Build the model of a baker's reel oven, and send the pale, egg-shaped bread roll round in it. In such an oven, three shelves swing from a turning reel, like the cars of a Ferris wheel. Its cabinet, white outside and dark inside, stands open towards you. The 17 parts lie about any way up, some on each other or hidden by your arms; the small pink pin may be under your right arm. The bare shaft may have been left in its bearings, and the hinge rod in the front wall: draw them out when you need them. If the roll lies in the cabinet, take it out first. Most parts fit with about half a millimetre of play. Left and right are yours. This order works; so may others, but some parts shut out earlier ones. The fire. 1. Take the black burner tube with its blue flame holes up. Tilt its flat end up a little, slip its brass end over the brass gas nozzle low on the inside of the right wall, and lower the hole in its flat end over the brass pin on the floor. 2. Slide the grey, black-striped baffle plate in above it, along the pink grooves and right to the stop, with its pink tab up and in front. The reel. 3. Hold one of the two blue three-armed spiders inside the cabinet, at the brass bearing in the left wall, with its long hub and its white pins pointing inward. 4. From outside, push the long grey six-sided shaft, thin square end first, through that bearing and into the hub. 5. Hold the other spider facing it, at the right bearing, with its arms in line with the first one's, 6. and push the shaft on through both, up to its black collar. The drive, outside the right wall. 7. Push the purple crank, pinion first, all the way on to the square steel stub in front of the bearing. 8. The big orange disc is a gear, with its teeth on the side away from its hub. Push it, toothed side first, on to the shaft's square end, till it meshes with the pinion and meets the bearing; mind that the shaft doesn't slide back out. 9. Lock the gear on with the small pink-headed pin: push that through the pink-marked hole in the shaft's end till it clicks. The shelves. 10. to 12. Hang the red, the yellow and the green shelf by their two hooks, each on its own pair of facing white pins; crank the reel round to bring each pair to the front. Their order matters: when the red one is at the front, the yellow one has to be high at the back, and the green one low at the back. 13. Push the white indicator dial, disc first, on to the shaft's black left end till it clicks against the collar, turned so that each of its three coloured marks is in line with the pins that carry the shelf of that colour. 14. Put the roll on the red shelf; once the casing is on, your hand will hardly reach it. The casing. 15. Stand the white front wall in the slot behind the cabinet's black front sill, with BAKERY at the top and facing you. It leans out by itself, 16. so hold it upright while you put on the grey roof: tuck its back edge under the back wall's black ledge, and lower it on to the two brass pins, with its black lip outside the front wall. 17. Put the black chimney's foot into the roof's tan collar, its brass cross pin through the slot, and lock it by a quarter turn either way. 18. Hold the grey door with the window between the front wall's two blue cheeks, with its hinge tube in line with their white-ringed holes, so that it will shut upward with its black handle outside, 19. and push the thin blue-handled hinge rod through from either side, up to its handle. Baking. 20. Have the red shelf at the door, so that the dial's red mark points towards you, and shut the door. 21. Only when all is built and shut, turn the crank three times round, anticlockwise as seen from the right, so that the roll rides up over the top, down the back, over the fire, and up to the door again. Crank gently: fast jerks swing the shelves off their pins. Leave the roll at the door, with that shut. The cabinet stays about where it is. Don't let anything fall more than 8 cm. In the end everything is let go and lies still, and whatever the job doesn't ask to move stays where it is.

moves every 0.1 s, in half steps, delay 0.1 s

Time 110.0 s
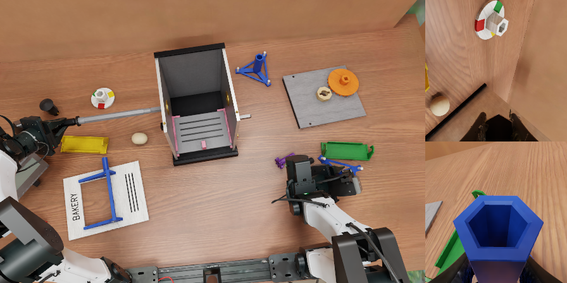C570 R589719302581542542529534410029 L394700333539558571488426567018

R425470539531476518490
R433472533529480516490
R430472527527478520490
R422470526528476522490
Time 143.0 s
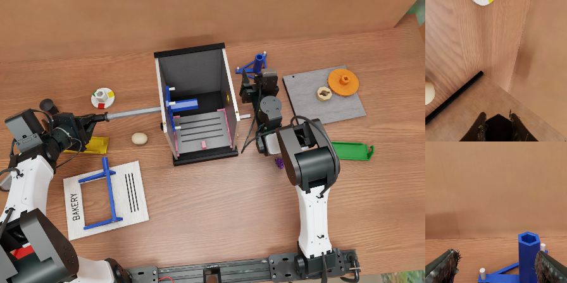C570 R527712383483503599598509516054 L413700336538557573488425565019

R557596510485522483500
R557598510485522485500
R557598510485522485500
R557594510485522487500
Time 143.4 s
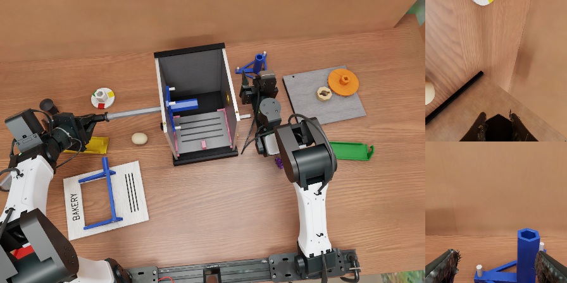C570 R527714383483502599598505517054 L413700336538557573488425565019

R557588510483522487500
R557580510485522489500
R557578510485522491500
R558580508485522491500
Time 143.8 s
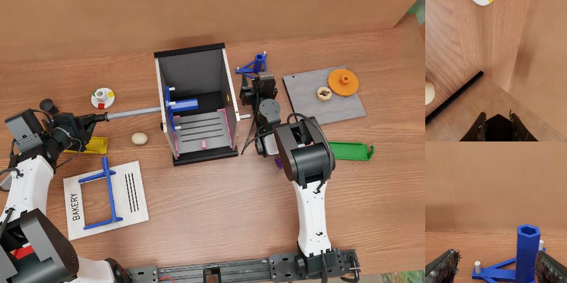C570 R527715383483502599599503517054 L413700336538557573488425565019

R558580508483522491500
R558580508483522491500
R558580508482522493500
R558580508482522493500
R558582508482522493500
R558580508482522493500
R558580508482522493500
R558580508482522493500
R558580508482522493500
R558580508482522493500
R550574506484520493500
R536552503488516493500
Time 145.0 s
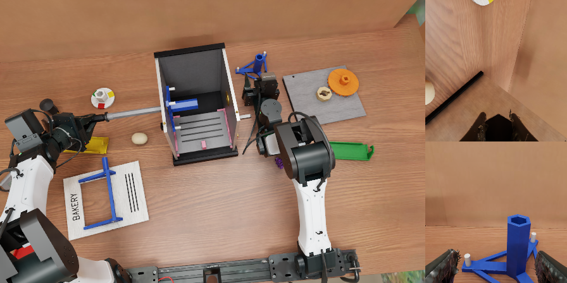C570 R531720384487506599599502513054 L413700336538557573488425565019

R520528501494510496500
R512514501498508498500
R512512501498506498500
R512514501498506498500
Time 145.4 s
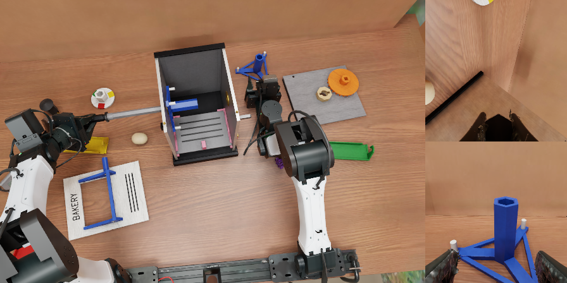C570 R533724384490509599600501510054 L413700336538557573488425565019

R510514501
R510514501
R510514501
R510514501
R508512501
R506506500
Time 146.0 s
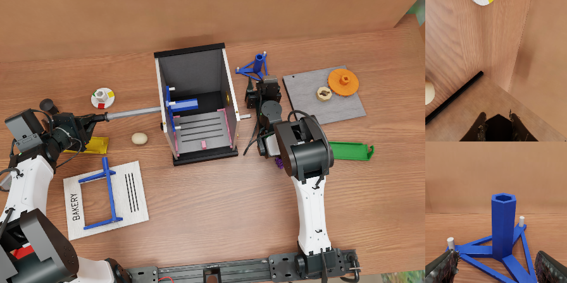C570 R534725384491509599600500509054 L413700336538557573488425565019

R506502500
R504502500
R504502500
R504502506
R503502512
R502504524
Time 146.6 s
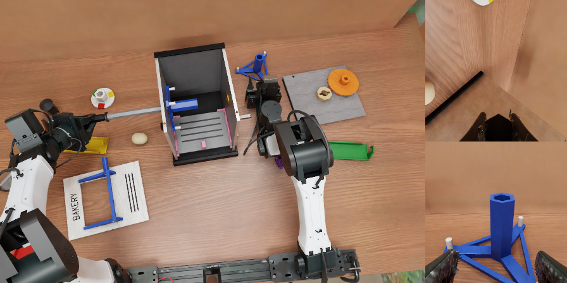C570 R534724384492509599600500508054 L413700336538557573488425565019

R504510532
R505512542500502500500
R503510544
R502510530
